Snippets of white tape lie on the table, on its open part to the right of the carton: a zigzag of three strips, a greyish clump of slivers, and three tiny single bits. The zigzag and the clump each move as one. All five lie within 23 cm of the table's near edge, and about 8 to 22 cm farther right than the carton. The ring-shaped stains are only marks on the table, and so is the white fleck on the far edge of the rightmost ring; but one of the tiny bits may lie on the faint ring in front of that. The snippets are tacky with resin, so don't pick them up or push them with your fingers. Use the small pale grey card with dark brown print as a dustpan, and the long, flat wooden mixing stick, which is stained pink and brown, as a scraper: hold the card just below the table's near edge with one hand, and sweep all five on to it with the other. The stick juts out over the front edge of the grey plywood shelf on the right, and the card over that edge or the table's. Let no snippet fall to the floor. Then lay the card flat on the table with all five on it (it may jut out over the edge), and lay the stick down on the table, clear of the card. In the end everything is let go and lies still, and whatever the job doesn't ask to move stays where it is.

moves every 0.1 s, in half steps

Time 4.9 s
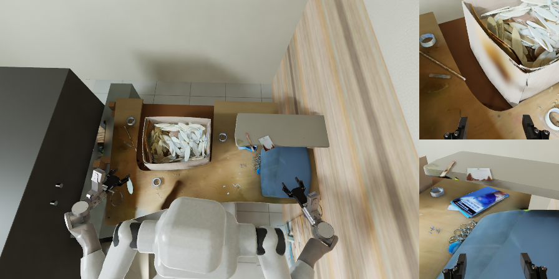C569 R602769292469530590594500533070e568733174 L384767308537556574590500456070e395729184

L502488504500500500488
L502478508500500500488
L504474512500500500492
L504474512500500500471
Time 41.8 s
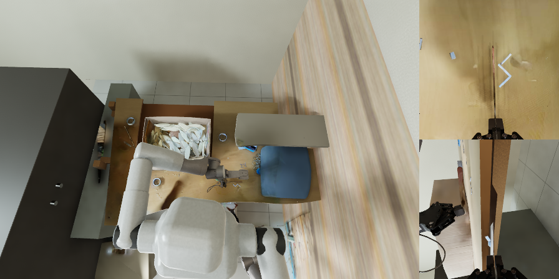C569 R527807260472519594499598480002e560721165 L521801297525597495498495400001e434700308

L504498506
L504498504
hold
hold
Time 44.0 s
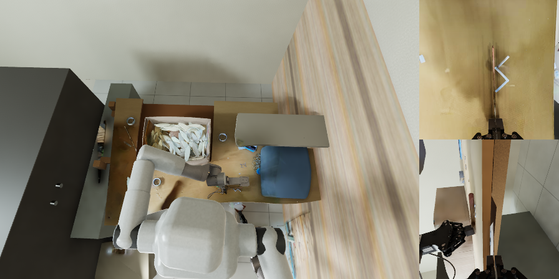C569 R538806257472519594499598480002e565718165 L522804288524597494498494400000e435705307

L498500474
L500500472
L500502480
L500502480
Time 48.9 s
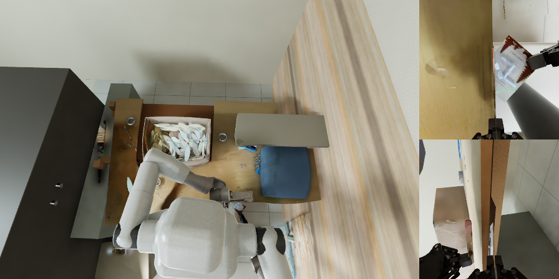C569 R538806257472519594499598479002e565718165 L522800270520598492497492400001e440710305

L504496530504500500500
L506498532
L506498538504502500500
L506498538e502474506
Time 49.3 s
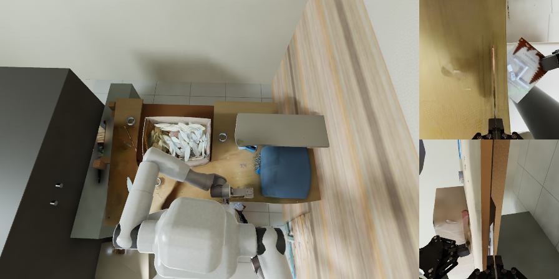C569 R538806257472519594499598479002e565718165 L523800275520598493496493400001e440709306

L504498538e504470506
L504498540504502500500
L506498538
L502500528
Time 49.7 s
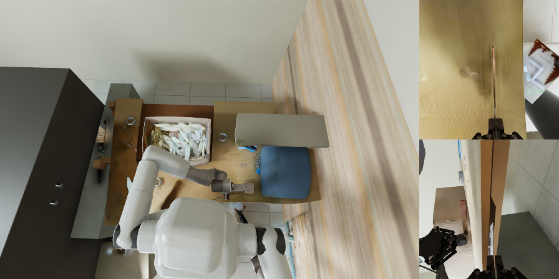C569 R538806257472519594499598479002e565718165 L524800280520598493494494400001e441705307

L502500528504500500500
L504500532e508476502
L504500538504502500500e510472504
L504498542506502500500
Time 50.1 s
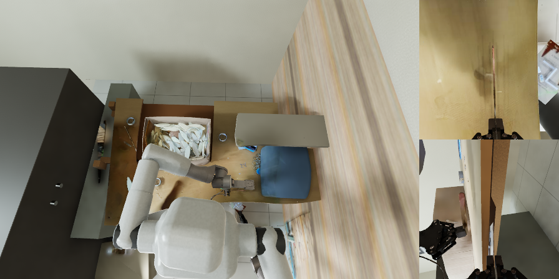C569 R538806257472519594499598479002e565718165 L525800286520598494493495400001e442702307

L504500536504502500500
L506500536
L504500536504502502500
L504498532
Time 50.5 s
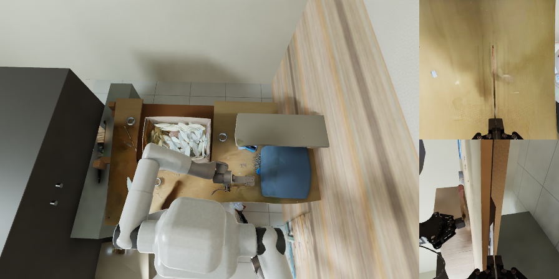C569 R538806257472519594499598479002e565718165 L526800291520598495491497400001e442700307

L504500532
L504500536504502500500
L504500538
L504498536504502500500
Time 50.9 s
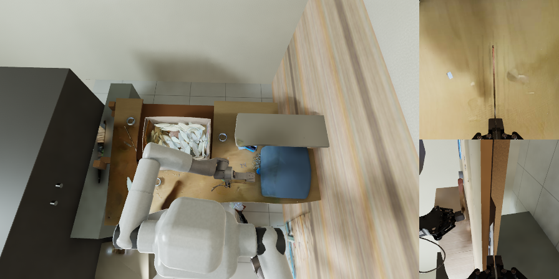C569 R538806257472519594499598479002e565718165 L527800297519598496490498401001e444698307

L504498536
L506500536504502500500
L506500538
L504498532
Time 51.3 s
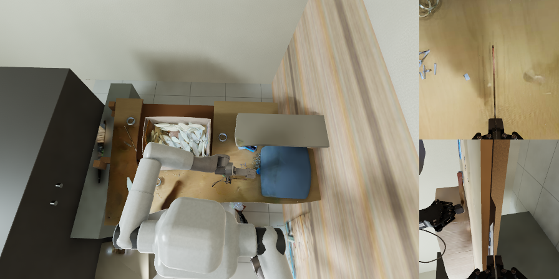C569 R538806257472519594499598479002e565718165 L528800303519598497488499401001e445696307

L504498534504502500500
L504500534
L504500538504502500500e502504500
L504498538e500508500
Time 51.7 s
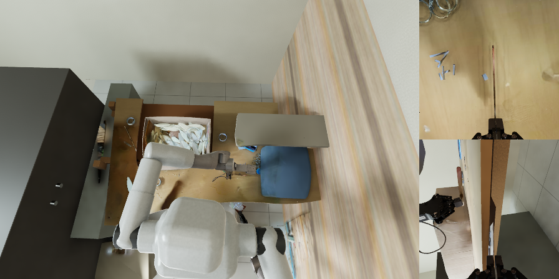C569 R538806257472519594499598479002e565718165 L529800309520598498486501401001e446695307

L506500532502500500500
L504500534
L504500532504502500500
L504498532
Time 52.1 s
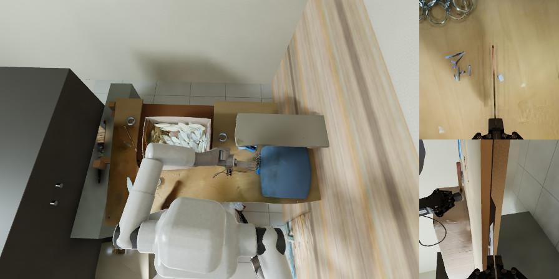C569 R538806257472519594499598479002e565718165 L530801314520598499485502401001e447696306

L504498532e500510500
L504498536504502500500e500512500
L504500532
L506500530502502500500
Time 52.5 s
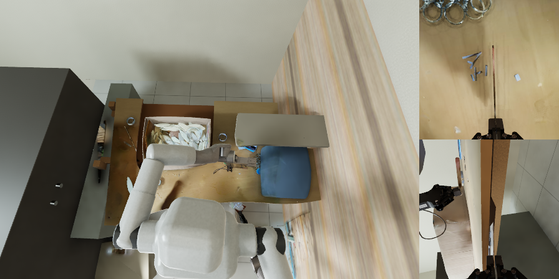C569 R538806257472519594499598479002e565718165 L532801319520598500484503401001e448697306

L504500528
L502498528e500512500
L504498524504500500500
L502500520
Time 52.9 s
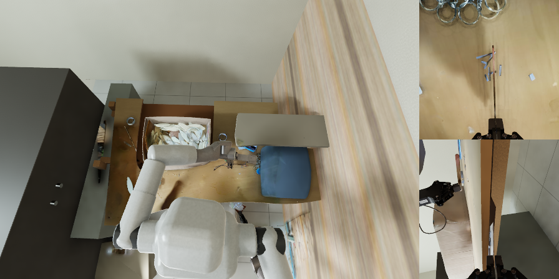C569 R538806257472519594499598479002e565718165 L532800324519598502482505402001e449699306

L502500518
L502500518
L502500514500500500500
L502498514
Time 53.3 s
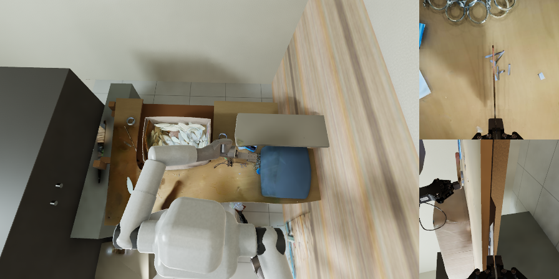C569 R538806257472519594499598479002e565718165 L533801327519598502482506402001e449701305

L502498512
L502500512502500498500
L502500512
L500500514
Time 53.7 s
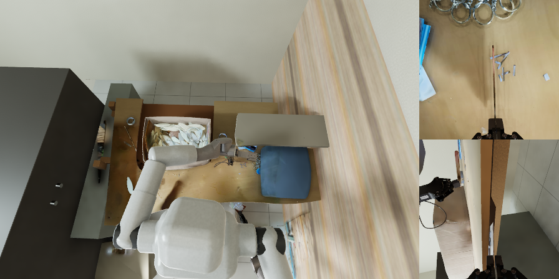C569 R538806257472519594499598479002e565718165 L533801329520598502481506402001e449702305

L500500514
L502500512
L502498510500502500500
L500500510
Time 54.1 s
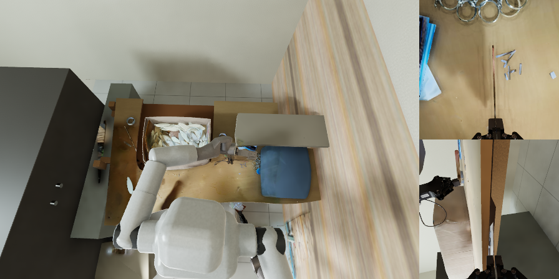C569 R538806257472519594499598479002e565718165 L533801331520598503480507402001e449704305

L502500512
L502500512
L502498510
L500498506
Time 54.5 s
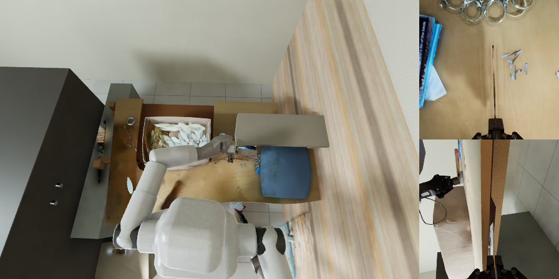C569 R538806257472519594499598479002e565718165 L534801332520598502480507402001e449706304

hold
hold
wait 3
L502506502
L506512502
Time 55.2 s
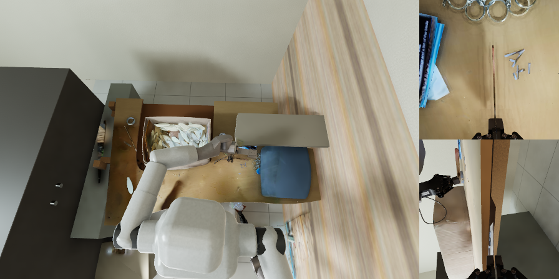C569 R538806257472519594499598479002e565718165 L534801333519598504480508402001e449708304

L510518494
L510520490
L506514488
L502508488498500500500
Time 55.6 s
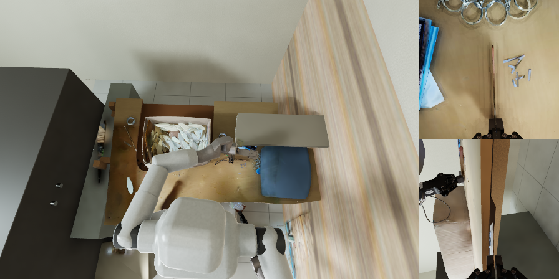C569 R538806257472519594499598479002e565718165 L535804332520598503480507402001e449716302

L498504482500506500500
L496502472500508502500
L496502480
L494500480502506500500e486510500
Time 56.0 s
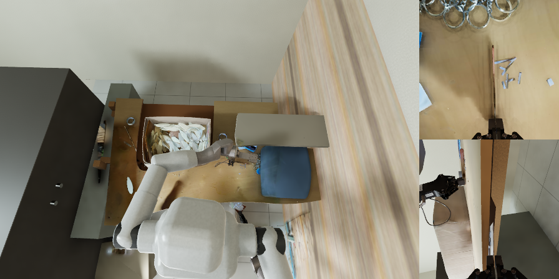C569 R538806257472519594499598479002e565718165 L534804328519598503476507403001e448716302

L492500476e482510500
L496502474498504500500
L496500476
L492500474500504502500
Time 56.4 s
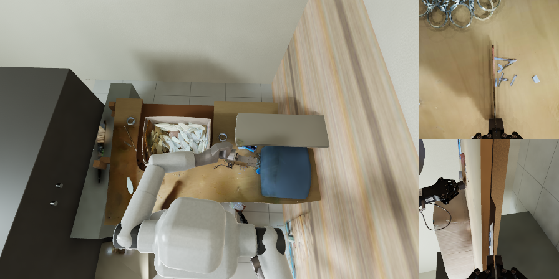C569 R538806257472519594499598479002e565718165 L533804324519598502474507404001e445717302

L496500478
L496502476
L492502474500502500500
L494502476
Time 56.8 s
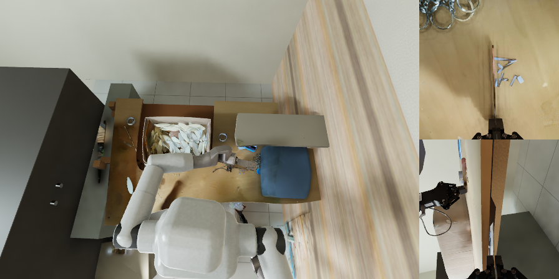C569 R538806257472519594499598479002e565718165 L532804319519598502473507404001e443718302

L494500476
L492500472498502500500
L496500476
L496500478496500502500
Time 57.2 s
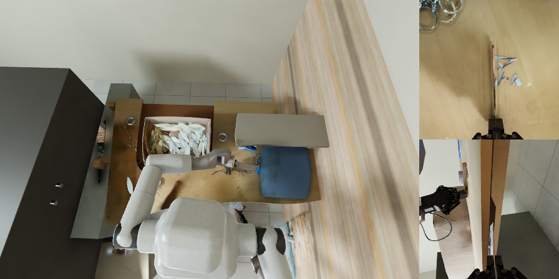C569 R538806257472519594499598479002e565718165 L530804315518598501472506404001e441719302

L494500474
L496500476
L494500474496500500500
L492500472494498502500
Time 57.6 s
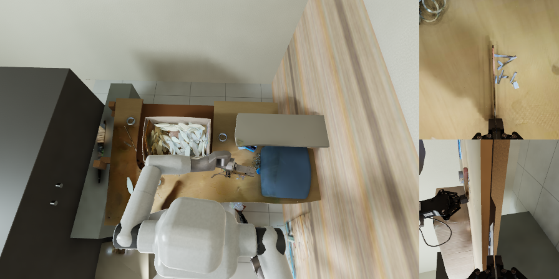C569 R538806257472519594499598479002e565718165 L529804311517599499473504404001e440720302

L496500478
L496500478
L494500472496498502500e496496502
L496500476e500492504
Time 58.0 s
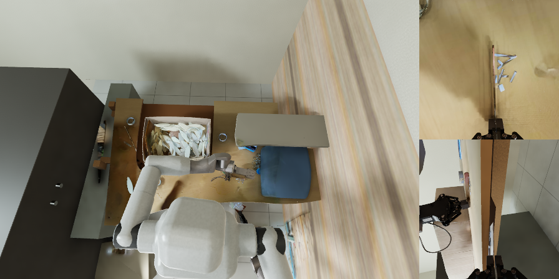C569 R538806257472519594499598479002e565718165 L528804306516599496474501403000e439721302

L494500482498498502500
L492500474
L494502476496498500500
L496500474496496500500
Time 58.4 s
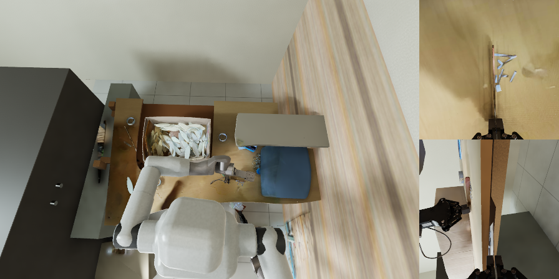C569 R538806257472519594499598479002e565718165 L527804302516599495477499403000e438721302

L494500472496494502500
L492500480
L492500484500498502500
L492500476498496502500
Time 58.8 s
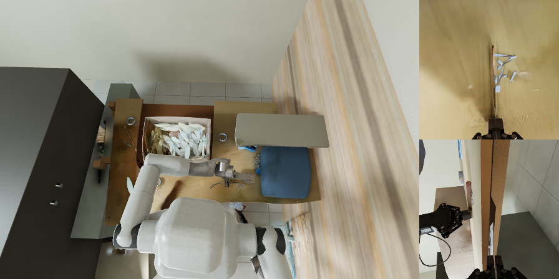C569 R538806257472519594499598479002e565718165 L526804297515599493480496402000e439718303

L494500482
L496500480498496502500
L494500474496494502500
L494500482
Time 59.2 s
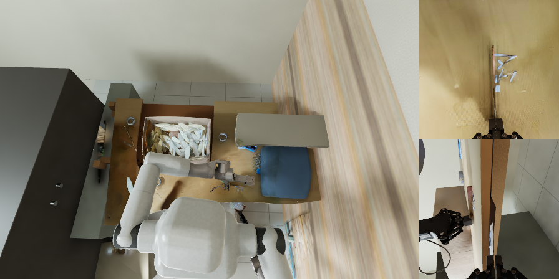C569 R538806257472519594499598479002e565718165 L525804292514599492484494402000e439716304

L496500482500496502500
L496500480500494502500e504488504
L496500478500496500500
L498500486
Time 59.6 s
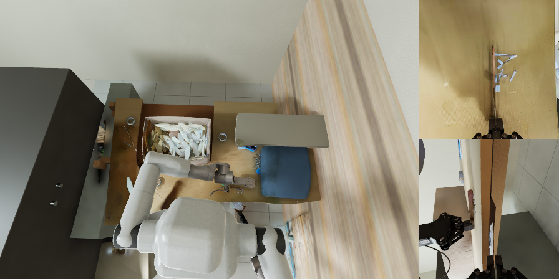C569 R538806257472519594499598479002e565718165 L524804289514599492488494401001e440715304

L498500484498496500500e506486504
L498500484e508480506
L496500490502498502500
L498500488
